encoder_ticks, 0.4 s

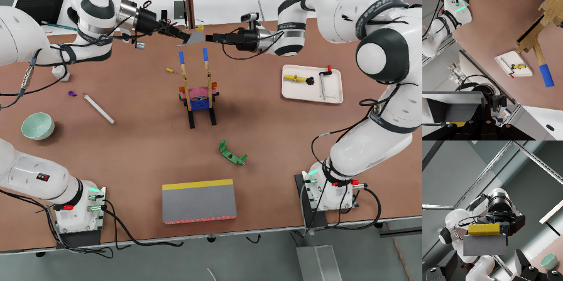R joints 18 10 4 -129 112 88 -97, 431 -63 419, -12 95 28, 69 28 -67, 79. L joints -21 -1 -15 -118 -76 128 -122, 440 23 421, -7 -89 -45, 71 27 -65, 3. Camera -264 -18 1050, 42 -2 -91, -8 -100 -1
2258,2161,2096,576,3325,3048,945,79,1809,2040,1874,704,1179,3502,659,3

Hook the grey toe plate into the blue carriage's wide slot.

2255,2152,2091,565,3320,3038,937,79,1809,2040,1874,704,1180,3502,657,0
